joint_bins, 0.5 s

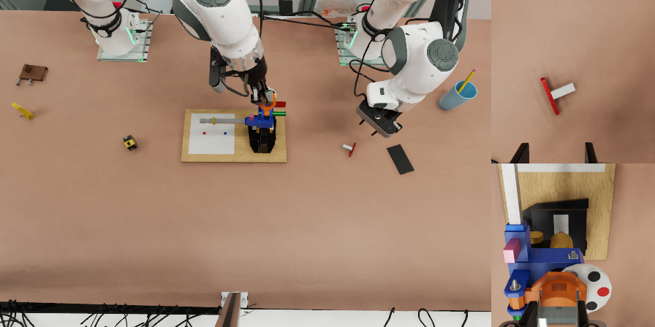R joints 45 23 9 -94 12 128 136, 408 74 281, -5 30 -95, -100 0 5, 37. L joints 74 -19 -88 -146 -31 141 58, 432 436 133, 0 -1 -100, -75 -66 1, 50. Camera 840 27 936, -32 0 -95, -1 100 0

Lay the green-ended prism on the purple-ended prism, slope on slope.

127 126 128 122 129 132 126 0 128 128 128 128 128 128 128 145
